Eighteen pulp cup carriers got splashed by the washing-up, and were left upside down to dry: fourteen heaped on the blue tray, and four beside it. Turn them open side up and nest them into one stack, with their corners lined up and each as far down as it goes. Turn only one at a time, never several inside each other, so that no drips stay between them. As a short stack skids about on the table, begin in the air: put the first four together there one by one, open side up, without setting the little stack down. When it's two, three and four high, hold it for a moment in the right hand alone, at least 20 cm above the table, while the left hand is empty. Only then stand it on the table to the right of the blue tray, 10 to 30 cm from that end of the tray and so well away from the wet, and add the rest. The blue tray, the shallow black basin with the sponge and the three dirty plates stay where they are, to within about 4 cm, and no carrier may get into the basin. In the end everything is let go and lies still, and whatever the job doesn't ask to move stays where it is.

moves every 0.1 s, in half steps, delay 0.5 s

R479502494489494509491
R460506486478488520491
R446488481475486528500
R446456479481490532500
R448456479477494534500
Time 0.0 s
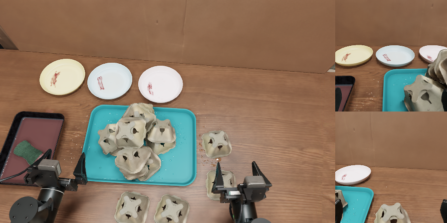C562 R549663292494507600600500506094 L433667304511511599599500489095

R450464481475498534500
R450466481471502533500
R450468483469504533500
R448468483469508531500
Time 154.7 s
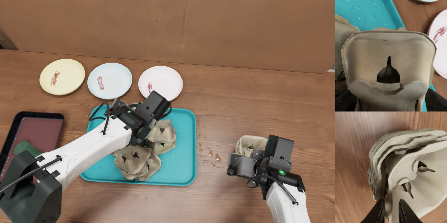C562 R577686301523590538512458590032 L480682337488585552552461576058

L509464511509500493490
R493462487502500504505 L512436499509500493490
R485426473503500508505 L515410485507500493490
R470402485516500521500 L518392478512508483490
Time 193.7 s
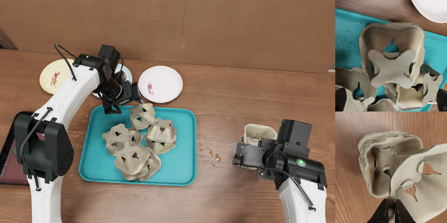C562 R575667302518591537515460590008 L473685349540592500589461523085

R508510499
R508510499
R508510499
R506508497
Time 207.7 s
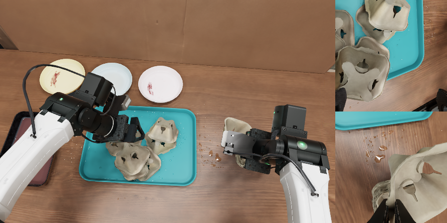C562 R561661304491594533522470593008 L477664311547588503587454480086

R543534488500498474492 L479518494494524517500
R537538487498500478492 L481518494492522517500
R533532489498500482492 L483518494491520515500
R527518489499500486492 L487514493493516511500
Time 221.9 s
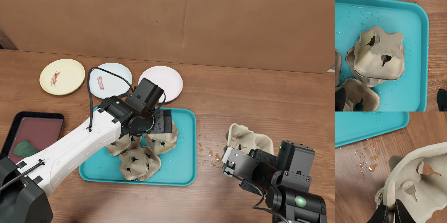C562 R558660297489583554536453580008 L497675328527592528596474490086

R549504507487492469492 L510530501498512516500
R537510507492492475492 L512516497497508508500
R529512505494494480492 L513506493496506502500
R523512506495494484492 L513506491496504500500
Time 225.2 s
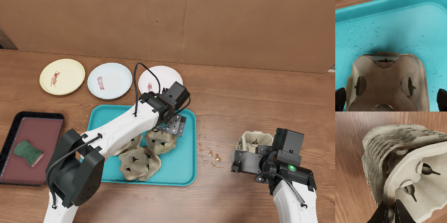C562 R577678301521590537510460591008 L503697335509597525596499472086

R498498500504500502526 L490510503498498502460
R498498502504500502526 L492508503500498502460
R496500500500500502517 L496504500500498500460
L498504500500498500460
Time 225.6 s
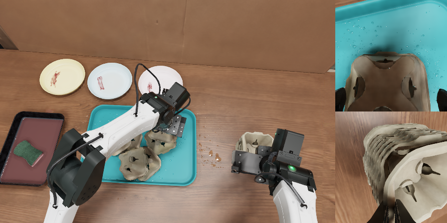C562 R577678301521590537511460591008 L503697335509597525596499472086

L498504500500498500460
L498504500500498500460
L500506504
L505508508
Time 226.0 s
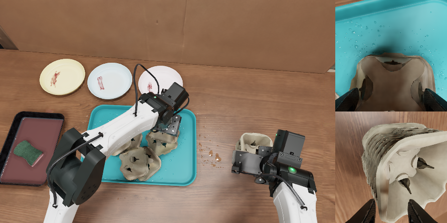C562 R577678301521590539511459590032 L502698336508597524596499473061

R493464487503502506505 L508480517
R485428473507502509505 L509452529
R478408484524506518500 L511428531505494487490
R476408498538508525500 L513406531512490475490
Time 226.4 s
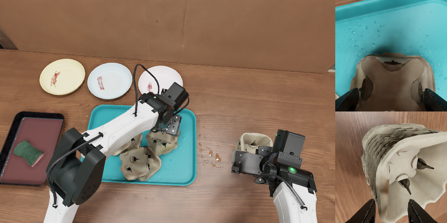C562 R577678301521590539511459590032 L502698336508597525596499473061

R461438494536510537500 L511402507513486463490
R449454489532508545500 L509386491516482452490
R436468486531506549500 L503382466513478451490
R430480480525504554500 L500392454511478449490
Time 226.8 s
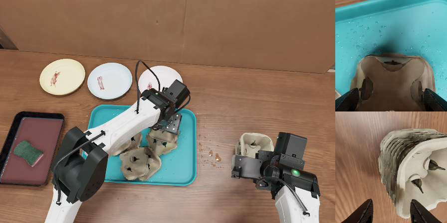C562 R575672296517591538513460591037 L502696338507597522596499474061

R428486481521502556500 L497412444509476451490
R428486481522502558500 L492424438505476451490
R424486479518498559500 L490428439505476451490
R422486479516496561500 L492428440505478451490
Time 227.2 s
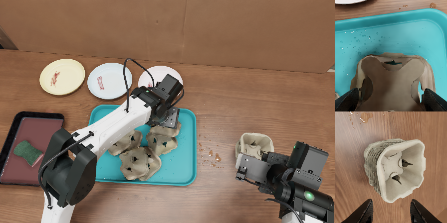C562 R570663294504584555525446580037 L502688338522593529597484480061

R422486479514494561500 L492430438505478451490
R424486479512492561500 L494432438505478451490
R424482477510490561500 L494434436505478451490
R424482477506488562500 L494436436505480451490
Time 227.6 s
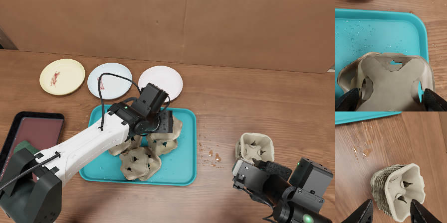C562 R561661290485575564540445573037 L501680330539584537592462489061

R421480475504484562500 L496438432504480451490
R421480473502482562500 L496440432504480451490
R421478473498480560500 L496440436504480451490
R421478473495476559500 L490442439504478451490
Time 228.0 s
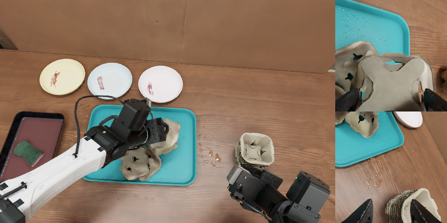C562 R550660287464563569552452571037 L497673322552571547582442497061

R421478471491472557500 L487446443504478451490
R421480467487470557500 L485448443504476453490
R420480465483468554500 L483448445504474453490
R422482463477468552500 L481448448506474453490
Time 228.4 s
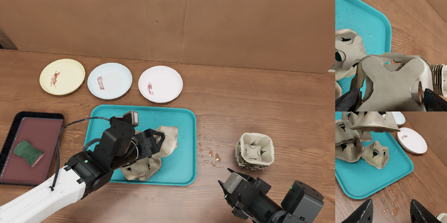C562 R539658283444547568558464573037 L496667311563555555565424501061

R428488465470468549500 L478450454504474453490
R437494468466470543500 L478456462502474460490
R449500473465476535500 L479462472503476466490
R458502480466482527500 L480464480501478472490
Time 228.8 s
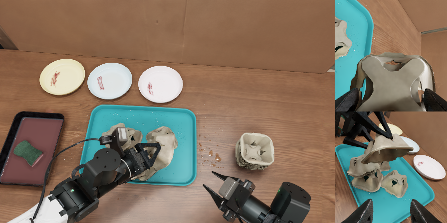C562 R527655281425531558553475581037 L495661301569538562546411503061

R467504487470486521500 L480468484502482476490
R471506493475490514500 L485468487502484478490
R478512498477492510500 L487470487502488480490
R480514502479496508500 L489474489502490482490
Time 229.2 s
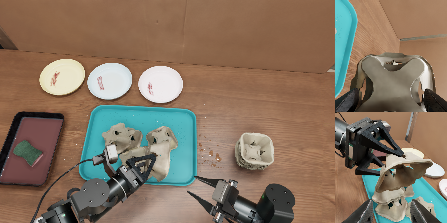C562 R516653277411517542541488591037 L493656293569522569527404503061

R482514506483498508500 L489472487502490482490
R482512506484498505500 L491474487502492484490
R487514507484500505500 L491474489503492486490
R493514509486502503500 L491476493501494488490
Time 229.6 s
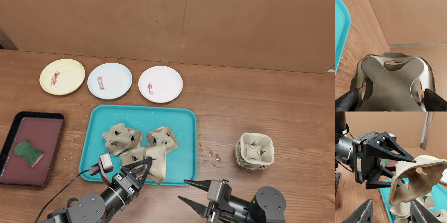C562 R511652275406512532532497595037 L491654291566516573519402504061

R497514508488504501500 L493478495501496490490
R499512508490504501500 L496480496501498490490
R499510508492504501500 L497482494501498492490
R499512508494504501500 L497482494501500492490
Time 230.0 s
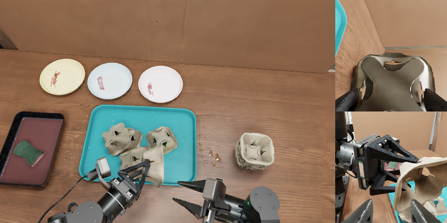C562 R508652274404510527528502596037 L491652289564511576514401503061

R499510508494504501500 L499482494501500492490
R501510506494504501500 L500484496
R500504504 L500490498
L500492498
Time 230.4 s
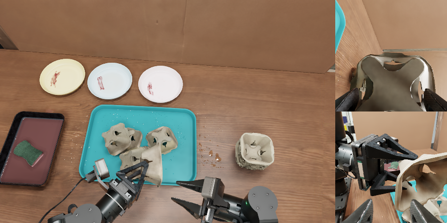C562 R507652274404510527528504596037 L490652289563510577512401503061

L500492500
L500494500
L502496500
hold
